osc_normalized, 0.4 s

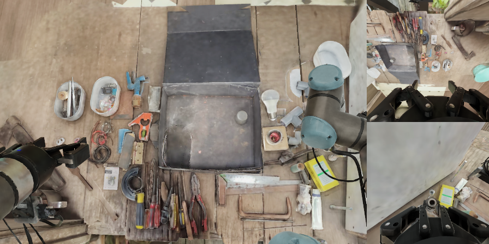R 446 -389 93, -37 -37 -85, -71 71 0, 31. L 380 307 438, 50 1 -86, -1 100 0, 87. Camera 276 -3 1029, 24 9 -97, 3 -100 -9

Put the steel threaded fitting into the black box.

[0.067, 0.202, 0.065, 0.011, -0.009, 0.006, 0.68, 0.000, 0.000, 0.000, 0.000, 0.000, 0.000, -0.99]
